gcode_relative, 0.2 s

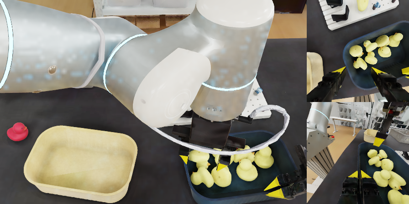R 405 -209 54, -3 77 -64, 99 12 10, 5. L 457 -66 92, -1 1 -100, -27 -96 -1, 62. Camera 101 35 683, 67 0 -75, -1 -100 -1

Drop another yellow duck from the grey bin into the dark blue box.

T1 G91 G1 X0.0 Y0.0 Z0.0 A0.0 B0.0 C0.0 S0.0
T2 G91 G1 X38.6 Y33.1 Z12.5 A0.3 B-0.4 C2.9 S62.4
